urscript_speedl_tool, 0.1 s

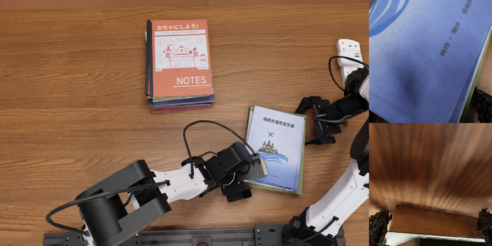R 355 882 287, -47 88 -9, 22 2 -98, 89. L 168 883 148, 59 79 13, 22 -1 -98, 89. Camera 897, 0 95 32, 100 0 0

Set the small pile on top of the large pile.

speedl(in_tool([-0.042, 0.010, 0.031, -0.03, -0.23, 0.07]), a=5) # right
rq_move(0) # right
speedl(in_tool([0.049, -0.005, -0.005, 0.00, 0.19, 0.02]), a=5) # left
rq_move(0) # left
